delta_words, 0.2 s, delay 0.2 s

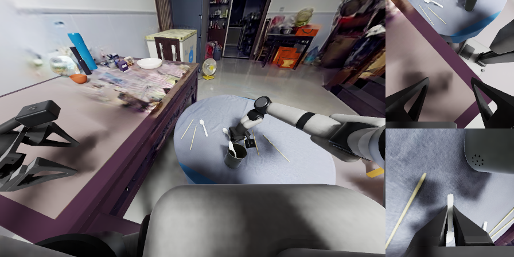R 229 518 405, -23 97 -6, -94 -24 -25, 9. L -299 246 146, 42 86 27, 54 0 -84, 89. Base. Camera 531, 0 71 70, 100 0 0

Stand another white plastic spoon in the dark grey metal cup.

R left 2 up 43 near 1 tipleft 1 close 9 L right 0 tipaway 0 close 1 B500500500
